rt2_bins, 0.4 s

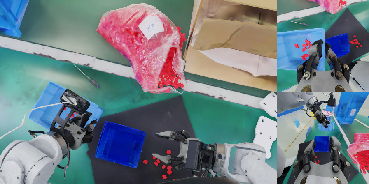R 262 -64 185, 40 91 -2, 91 -40 3, 46. L 366 101 142, 41 -53 -74, -68 -72 15, 5. Camera 201 -2 1025, 25 -5 -97, -20 -98 0

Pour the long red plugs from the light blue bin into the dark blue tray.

0 137 74 165 149 124 131 157 104 96 166 88 138 118 255
